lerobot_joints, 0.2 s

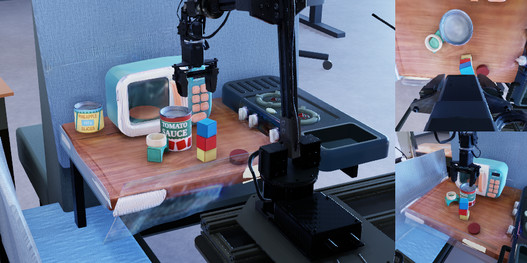R joints 6 8 7 1 79 0, 314 34 156, -10 1 -99, 8 -100 -2, 56. Camera -889 554 638, 84 -36 -40, -40 -92 0
{"j1.pos": 5.6, "j2.pos": 8.2, "j3.pos": 7.0, "j4.pos": 0.7, "j5.pos": 79.0, "j6.pos": 0.4, "grip.pos": 100}

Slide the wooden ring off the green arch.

{"j1.pos": 6.3, "j2.pos": 8.7, "j3.pos": 7.5, "j4.pos": 0.8, "j5.pos": 77.8, "j6.pos": 3.5, "grip.pos": 100}
